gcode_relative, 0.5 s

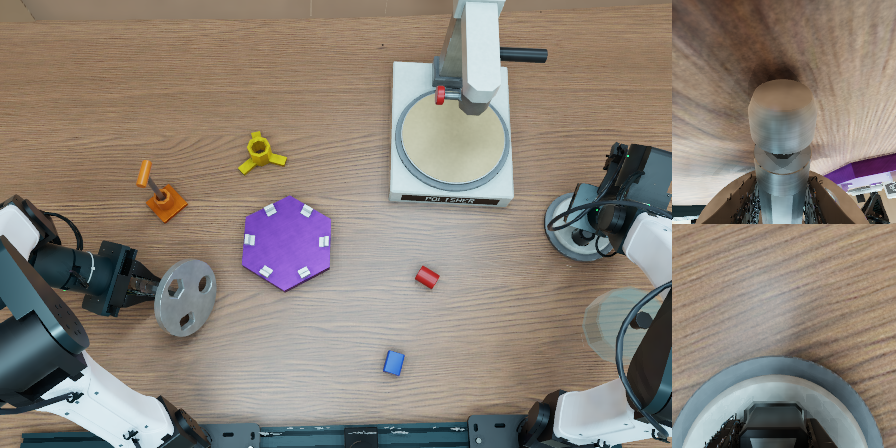R 348 -382 37, 45 -18 -88, -36 -93 1, 25. L 234 313 34, -4 -65 -76, 95 -27 18, 18. Camera 26 45 903, 33 -1 -94, -3 -100 1

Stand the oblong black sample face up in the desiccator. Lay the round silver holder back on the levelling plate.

T1 G91 G1 X-0.7 Y-0.5 Z0.1 A-0.2 B-0.4 C-0.1 S41.6
T2 G91 G1 X11.5 Y-0.5 Z23.9 A-0.8 B-3.0 C1.1 S0.0
